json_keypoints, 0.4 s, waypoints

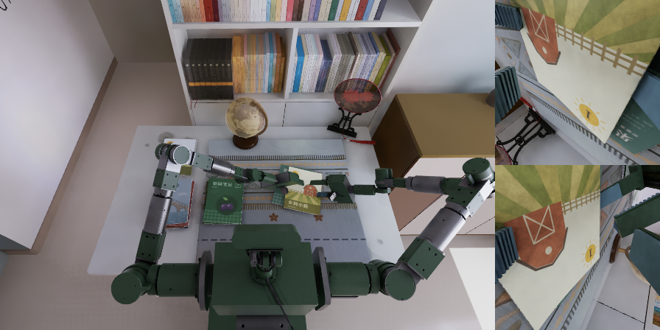R 445 -271 57, 32 79 -52, 20 48 86, 85. L 472 -168 51, 26 -64 -72, 16 76 -63, 85. Camera -191 36 1191, 56 1 -83, 0 -100 -1
{"right": {"points": [406.5, -366.5, 119.4, 435.0, -296.4, 12.4, 455.7, -246.3, 102.3]}, "left": {"points": [440.7, -91.2, 137.5, 479.9, -128.2, 18.0, 463.4, -208.7, 84.0]}}

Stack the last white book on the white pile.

{"right": {"points": [404.4, -368.2, 115.0, 433.4, -301.0, 6.1, 454.1, -248.4, 95.7]}, "left": {"points": [442.7, -77.3, 132.3, 478.9, -128.3, 17.0, 464.4, -200.5, 93.0]}}
